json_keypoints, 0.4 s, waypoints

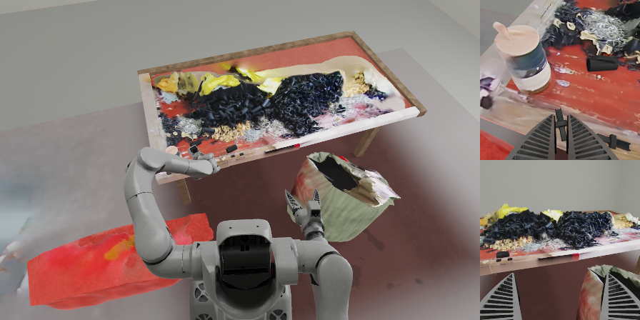R 349 -272 235, 93 -1 -36, -1 -100 0, 119. L 630 228 47, 51 33 -80, 54 -84 0, 16. Camera -194 24 1320, 55 -3 -83, -4 -100 1
{"right": {"points": [237.3, -271.7, 277.9, 349.9, -203.2, 235.0, 349.1, -341.8, 235.4]}, "left": {"points": [569.0, 188.7, 142.4, 639.8, 213.1, 46.9, 620.2, 243.2, 46.9]}}

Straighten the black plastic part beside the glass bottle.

{"right": {"points": [237.3, -271.7, 277.9, 349.9, -203.2, 235.0, 349.1, -341.7, 235.4]}, "left": {"points": [569.9, 187.8, 141.4, 645.3, 206.2, 46.8, 619.3, 247.2, 46.5]}}
